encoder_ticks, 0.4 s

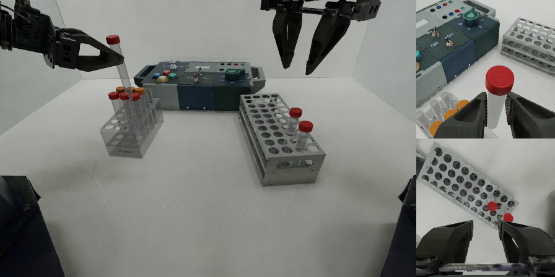R joints 37 -10 35 -2 65 89, 226 -130 204, 1 1 -100, -77 -63 -1, 33. L joints 11 -18 70 85 -55 -41, 265 178 208, 55 -73 -41, -80 -60 -1, 15. Camera -117 8 313, 80 2 -60, 1 -100 -2
2467,1933,2442,2023,2791,3057,33,2171,1847,2841,3013,1420,1584,15

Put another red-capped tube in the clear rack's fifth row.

2454,1962,2503,2021,2718,3047,33,2173,1908,2860,2961,1411,1667,0
